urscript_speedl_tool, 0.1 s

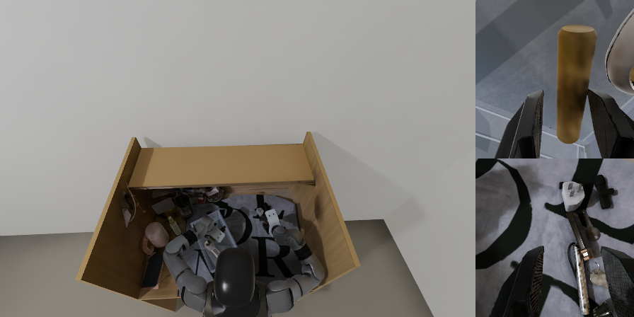R 147 988 418, -20 72 66, 94 -4 34, 40. L -148 1100 400, -3 100 7, -55 4 -84, 32. Camera 1129, 0 77 64, 100 0 0

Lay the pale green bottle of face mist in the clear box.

speedl(in_tool([0.000, 0.000, 0.000, 0.00, 0.00, 0.00]), a=5) # right
rq_move(132) # right
speedl(in_tool([-0.007, -0.001, -0.158, -0.02, 0.00, -0.03]), a=5) # left
rq_move(153) # left
